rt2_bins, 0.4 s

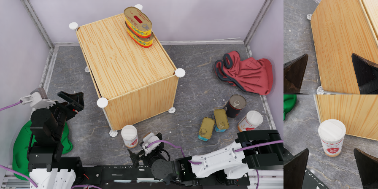R 101 41 139, 77 62 -17, 63 -78 -2, 84. L 237 292 254, 98 4 -20, 15 -82 56, 84. Camera -156 1 961, 50 3 -86, 1 -100 -3

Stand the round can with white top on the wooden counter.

0 128 128 128 128 128 128 0 128 128 128 128 128 128 0
